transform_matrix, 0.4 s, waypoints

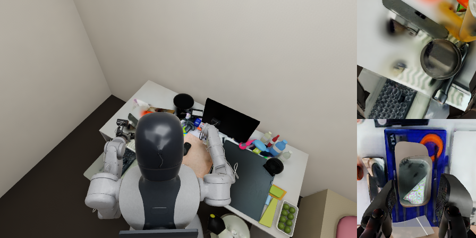R 520 -370 25, 36 -26 -90, -56 -83 2, 47. L 458 241 216, 80 -12 -58, -16 -99 -2, 121. Camera -194 -49 1342, 55 -4 -83, -3 -100 2
right matrix: 0.749 -0.559 0.356 0.520 -0.496 -0.829 -0.258 -0.370 0.439 0.017 -0.898 0.025; gripper: 0.047
left matrix: 0.574 -0.158 0.803 0.458 -0.106 -0.987 -0.118 0.241 0.812 -0.017 -0.584 0.216; gripper: 0.121

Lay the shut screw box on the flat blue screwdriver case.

right matrix: 0.678 -0.555 0.481 0.508 -0.451 -0.832 -0.324 -0.359 0.580 0.002 -0.815 0.093
